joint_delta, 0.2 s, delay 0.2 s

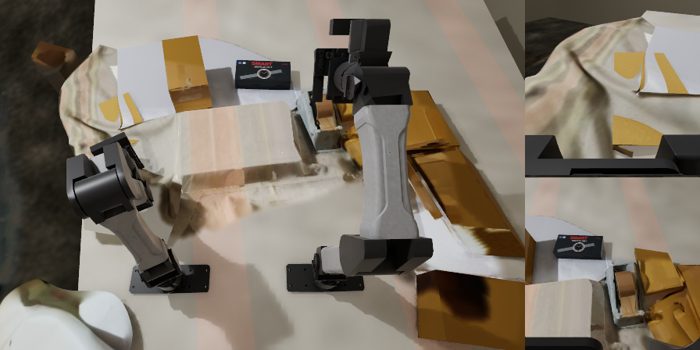R joints 1 80 101 -61 0 0, 337 -194 324, 76 2 -65, 2 -100 0, 73. L joints 25 106 23 64 -6 -2, 355 381 10, 81 49 -32, 51 -86 1, 30. Camera -143 -16 866, 46 -3 -89, -1 -100 2

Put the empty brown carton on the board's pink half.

L507533542505516510499
